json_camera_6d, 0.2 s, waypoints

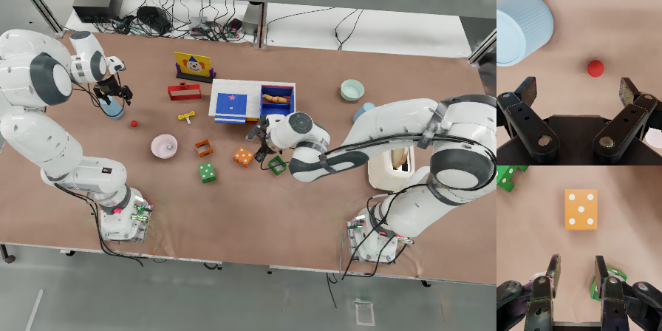R 48 -53 1130, -30 20 93, 56 -75 34, 34. L -587 -280 1273, -1 50 87, 100 1 0, 85. Camera 1190, 2 -40 -92
{"right": {"position": [0.048, -0.053, 1.130], "rotation": [-0.771, -0.627, -0.112, 0.562, -0.752, 0.344], "gripper": 0.034}, "left": {"position": [-0.587, -0.280, 1.273], "rotation": [0.008, -0.865, 0.501, 1.000, 0.011, 0.002], "gripper": 0.085}}

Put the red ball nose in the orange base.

{"right": {"position": [0.048, -0.053, 1.130], "rotation": [-0.771, -0.627, -0.112, 0.562, -0.752, 0.344], "gripper": 0.034}, "left": {"position": [-0.565, -0.250, 1.281], "rotation": [0.045, -0.900, 0.433, 0.999, 0.045, -0.009], "gripper": 0.085}}
